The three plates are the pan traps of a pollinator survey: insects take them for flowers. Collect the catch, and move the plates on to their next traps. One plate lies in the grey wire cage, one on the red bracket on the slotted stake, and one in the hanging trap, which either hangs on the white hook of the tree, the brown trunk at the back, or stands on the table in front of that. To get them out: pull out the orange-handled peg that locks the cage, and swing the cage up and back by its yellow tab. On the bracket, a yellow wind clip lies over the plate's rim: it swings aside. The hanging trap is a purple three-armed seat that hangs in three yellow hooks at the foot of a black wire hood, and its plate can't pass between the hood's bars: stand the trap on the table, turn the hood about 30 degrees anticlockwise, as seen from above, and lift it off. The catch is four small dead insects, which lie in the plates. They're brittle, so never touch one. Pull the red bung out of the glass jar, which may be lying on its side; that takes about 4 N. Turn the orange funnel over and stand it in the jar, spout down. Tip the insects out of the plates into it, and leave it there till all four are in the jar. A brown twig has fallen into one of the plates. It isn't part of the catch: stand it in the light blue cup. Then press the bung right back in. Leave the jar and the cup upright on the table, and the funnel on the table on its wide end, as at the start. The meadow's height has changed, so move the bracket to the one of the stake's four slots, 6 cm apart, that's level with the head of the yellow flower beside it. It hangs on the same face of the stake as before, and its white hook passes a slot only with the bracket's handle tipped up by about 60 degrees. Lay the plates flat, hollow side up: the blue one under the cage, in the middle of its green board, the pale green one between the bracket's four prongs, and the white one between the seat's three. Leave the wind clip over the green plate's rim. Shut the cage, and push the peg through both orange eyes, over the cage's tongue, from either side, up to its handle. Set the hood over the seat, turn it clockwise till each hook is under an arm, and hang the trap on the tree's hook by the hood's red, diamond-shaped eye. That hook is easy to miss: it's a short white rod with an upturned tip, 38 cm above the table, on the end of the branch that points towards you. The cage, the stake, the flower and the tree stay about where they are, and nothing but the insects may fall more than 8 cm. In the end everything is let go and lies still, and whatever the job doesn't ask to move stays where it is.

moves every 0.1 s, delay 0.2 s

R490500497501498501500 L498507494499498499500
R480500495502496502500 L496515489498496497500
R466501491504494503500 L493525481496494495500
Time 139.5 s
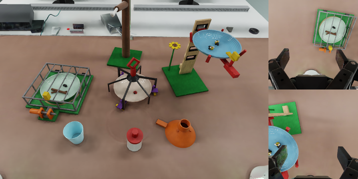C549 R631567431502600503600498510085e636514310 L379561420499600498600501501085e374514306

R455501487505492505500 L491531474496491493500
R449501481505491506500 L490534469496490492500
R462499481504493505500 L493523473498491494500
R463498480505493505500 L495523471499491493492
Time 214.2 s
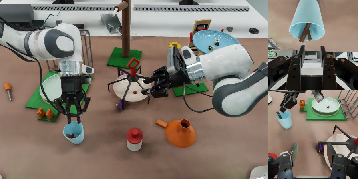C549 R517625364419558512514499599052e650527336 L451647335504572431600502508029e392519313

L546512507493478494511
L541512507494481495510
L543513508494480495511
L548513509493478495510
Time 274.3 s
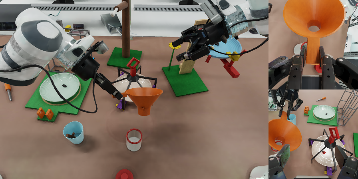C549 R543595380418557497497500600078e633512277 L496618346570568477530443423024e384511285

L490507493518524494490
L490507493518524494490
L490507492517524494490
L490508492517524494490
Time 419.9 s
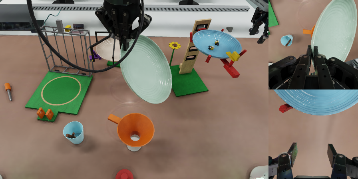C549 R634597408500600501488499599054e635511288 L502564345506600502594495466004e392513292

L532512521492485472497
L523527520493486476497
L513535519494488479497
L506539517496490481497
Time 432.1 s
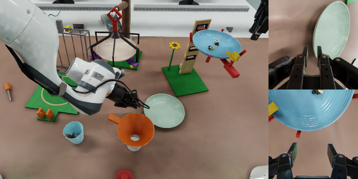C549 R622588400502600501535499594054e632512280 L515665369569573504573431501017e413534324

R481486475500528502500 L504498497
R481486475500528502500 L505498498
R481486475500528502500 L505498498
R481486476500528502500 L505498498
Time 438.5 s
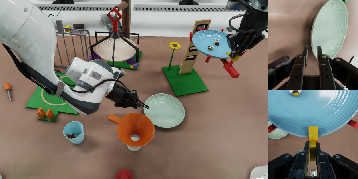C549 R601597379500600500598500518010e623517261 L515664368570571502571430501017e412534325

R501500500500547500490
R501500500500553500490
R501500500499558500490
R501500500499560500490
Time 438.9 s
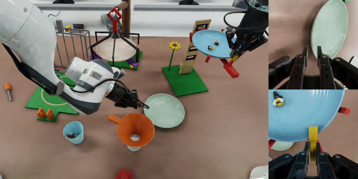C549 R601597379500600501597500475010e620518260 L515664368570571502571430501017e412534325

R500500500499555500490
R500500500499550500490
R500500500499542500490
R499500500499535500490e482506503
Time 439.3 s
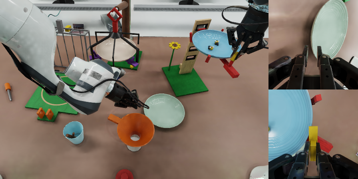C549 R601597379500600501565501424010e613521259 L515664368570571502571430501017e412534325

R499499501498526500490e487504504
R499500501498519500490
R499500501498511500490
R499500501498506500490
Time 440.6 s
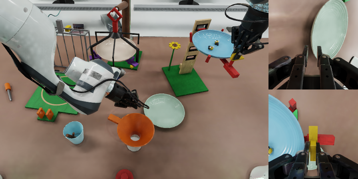C549 R601597379501600501527501404010e607523258 L515664368570571502571430501017e412534325

R500500501500499501520
R500500501500499501520
R501500501500499500511
R502499501
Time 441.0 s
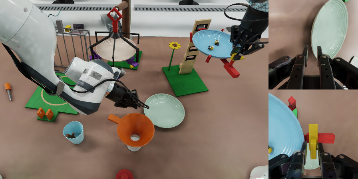C549 R601597379501600500527500404025e606523259 L515664368570571502571430501017e412534325

R502499501
R502499501
R502498501
R502498501
R502498501
R502498501
R502498501
R502498501
R502498501
R502498501
R502499501
hold
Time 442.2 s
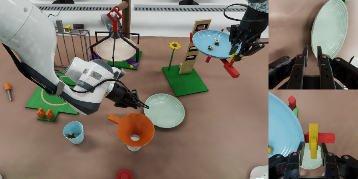C549 R601598379501600500527500404030e606523259 L515664368570571502571430501017e412533325

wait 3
R500492500 L501491498
R500483500 L502481496
R503470505 L504460493
R506461508 L504440490
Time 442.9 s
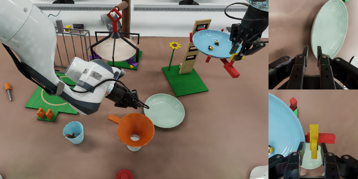C549 R601596379500600501528501404030e606523259 L515663368570571502571430500017e411533324

R513469520 L502433488
R518482532 L497435485
R521495540 L492443483
R517502533496500500500 L488462486
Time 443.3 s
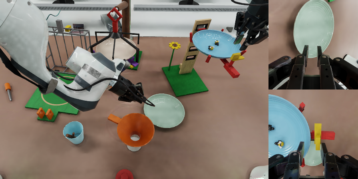C549 R602587382500600503528503404030e607522261 L521649367571571503571429499017e409528319

R515504536 L489465486
R515503538 L491464486
R516501541 L494458484497499501500
R512500533 L494466485497500501500
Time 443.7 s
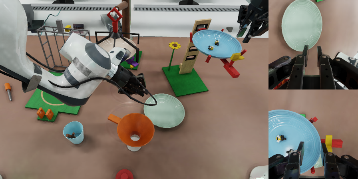C549 R608586392499600500527501404030e610518272 L521635365571571504571429499017e404522310

R508500527 L495464483
R506500523 L495462483497500501500
R506500521 L496457483497500501500
R504500517 L494466485497500501500
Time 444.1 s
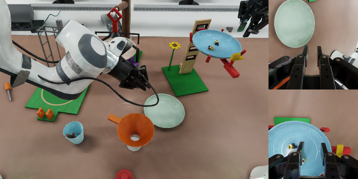C549 R612586400498600500528500404030e614515280 L522625363571571505571429499017e400518305

R502501512 L494465486497499501500
R501501508 L494464486497499501500
R500501505 L496459487496499502500
R500501504501501497500 L495468488496500502500
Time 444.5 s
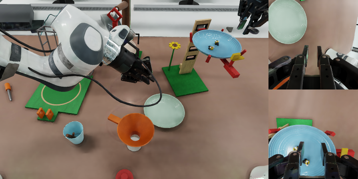C549 R613586404498600499529500404030e616514285 L525612361571570505570429499017e396515298

R500501504501501497500 L498465491496499501500
R500501504501501497500 L502463494497499501500
R501502503501501497500 L506459496497499501500
R501502503500502497500 L505467497496499501500
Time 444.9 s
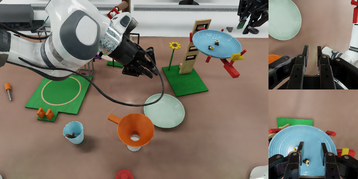C549 R613586405498600500529500404030e617514285 L526601358571570505571429499017e393514294

R500502502 L511469502496499501500
R501501502 L516471507496499501500
R501501502 L523469511496498501500
R501501502 L518478510496498501500
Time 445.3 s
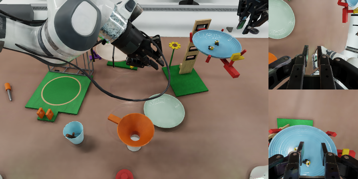C549 R613586405499600500529500404030e616514285 L530590358571570506570429500017e392513292

R500501502 L524491518495498501500
R500501502 L530502525495498502500
R500501502 L537507532495498502500
R500501502 L532508528495499501500
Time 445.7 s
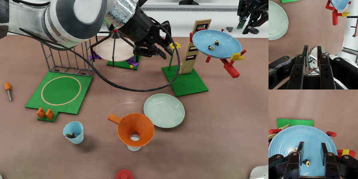C549 R613586405499600500529500404030e616514285 L535581361571570508570429501017e393514294

R500501502 L532511531495499501500
R500501502 L530514533496499501500
L532515537496498502500
L526513529496499502500
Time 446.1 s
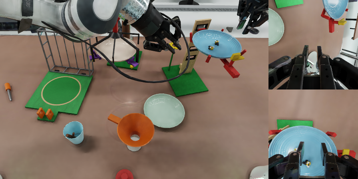C549 R613586405500600500528500404030e616514285 L543583369571570508570428503017e399518303

L525513533496499502500
L523513537496499502500
L523513543496498502500
L519512535497498502500
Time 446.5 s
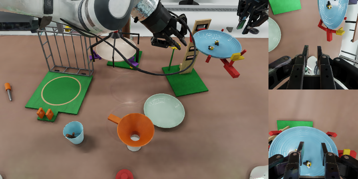C549 R613586405500600500527499404030e616514286 L550585378571570508570428504017e406523311

L519512537497499502500
L519513538497499502500
L519512543497499502500
L516511535497499502500
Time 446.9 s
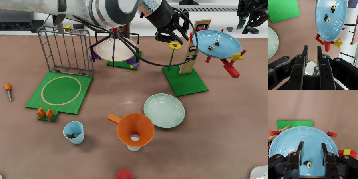C549 R613586406500600500527500404030e617514286 L554587389571570508569428505017e411529318

L519516529498499502500
L521519522498499502500
L521521518498499502500
L520520516498499502500
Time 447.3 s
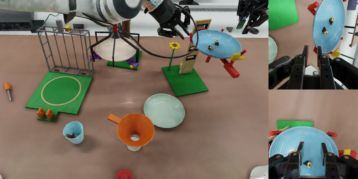C549 R613586406500600500527500404030e616514286 L558589399572569508569428506017e416536324

L516517514498499503500
L513516510498499503500
L511514507498499503500
L509514504498499503500
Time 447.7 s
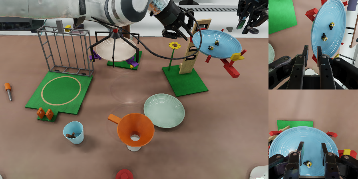C549 R613586406500600500527500404030e616514286 L563593403572569508569428506017e420543327

L508514503498499503500
L507515503498499503500
L507515503498499503500
L506514503499499504500
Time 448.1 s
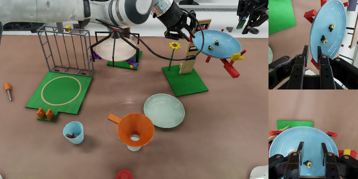C549 R613586406500600500527500404030e616514286 L566594404572569508568427506017e423546329

L504512503499499504500
L502510503499499504500
L501509502498499503500
L499509502498499503500
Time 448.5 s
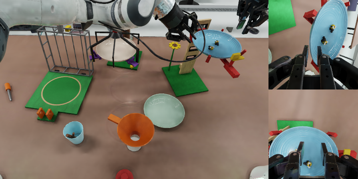C549 R613586406500600500527500404030e616514286 L567596404572569508568427506017e424548329

L499509502498499503500
L499509502498499503500
L499509502498499503500
L499509502498499503500
L499509502498499503500
L500508502499499503500
L501505501
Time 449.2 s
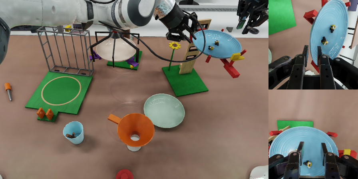C549 R613586406500600500527500404030e616514286 L567596404572569508569428507017e425549329

L502502500
hold
hold
hold
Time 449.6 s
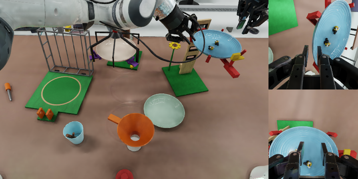C549 R613586406500600500527500404030e616514286 L568598404571570508570429508017e425550329

hold
hold
hold
hold
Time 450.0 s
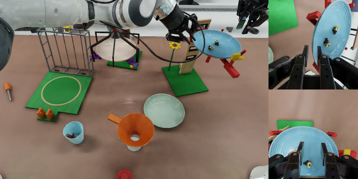C549 R613586406500600500527500404030e616514286 L567598404570571508570429508017e426550329

L503504500
L505507501
L508509501
L510510502
L509507502
L509506502
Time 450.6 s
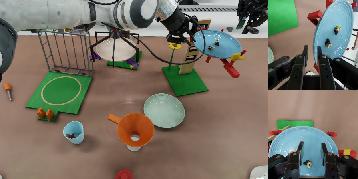C549 R613586406500600500527500404030e616514286 L569600404570571508571430508017e427551329

L508505502
L507505502
L507505502
L507506502
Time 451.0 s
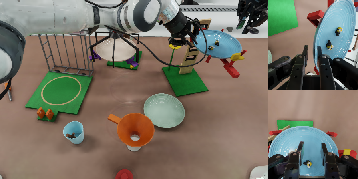C549 R613586406500600500527500404030e616514286 L571602404570571508571430508017e429555330

L507505502
L505503502
L503501502
L501500502
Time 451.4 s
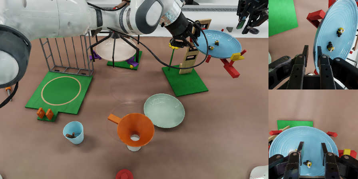C549 R613586406500600500527500404030e616514286 L573604405570571508571430508017e431558330

L500499502
hold
hold
hold
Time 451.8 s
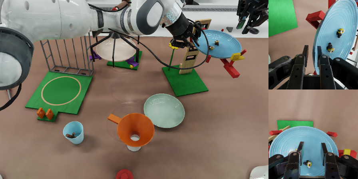C549 R613586406500600500527500404030e616514286 L574605405570571508571430508017e431559330

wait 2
L500500500500500500484
L500500500500500500484
L500500500500500500484
hold
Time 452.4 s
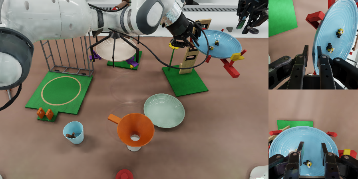C549 R613586406500600500527500404030e616514286 L574605405570571508570429508010e431559330

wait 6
R506499507
R512499515
R521500526
R526500536
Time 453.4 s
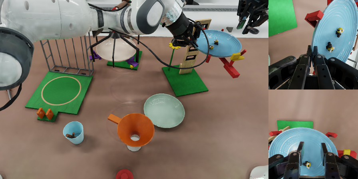C549 R614586406501600500527500404030e617514286 L574604405570571508571429508003e431559330

R529500544499499503500
R529500550499499504500
R528500552498499505500
R526500552498499505500
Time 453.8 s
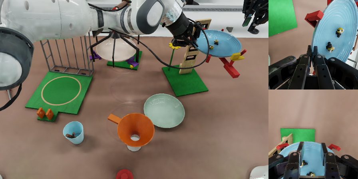C549 R622586412504600502527500404030e621513291 L574604405570571508571429508003e431559330

R522499548498500505500 L499493501
R518498544499500505500 L499485501
R510497532499501504500 L499474498
R503497521499501504500 L500463494
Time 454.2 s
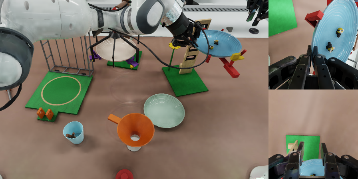C549 R631587424503600501528500404030e630512303 L574604405570571508571430508003e431559330

R499496512498501503500 L495455483500502500498
R498496507 L490450473500504500498
R498496505 L488457472500504500498
R499496505 L474468469499507501498
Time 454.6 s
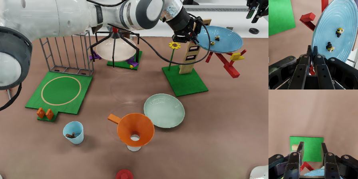C549 R633587429502600502529501404030e636513308 L573598405570571508570429508003e431558330

R500497505 L462478469499510501498
R500498505 L451484468498513501498
R501499505 L456487471499512500498
R501500504 L453486469499512500498
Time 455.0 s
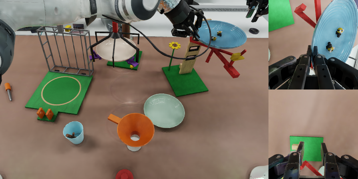C549 R633586429502600501528500404030e636513309 L569591401570571505571430505003e426549328

R501499504 L453486464500513499498
R500499504 L450485461500515499498
R500499504 L457486465500513499498
R500499504 L454486465500512500498
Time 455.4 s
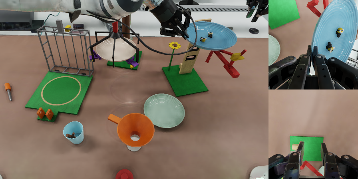C549 R633586430502600501528500404030e636514309 L557590398570571498571430499003e416539327

R501500504 L453486465500513499498
R501500504 L450486463500514499498
R501500504 L458487467501512499498
R500500503 L457487467501512499498
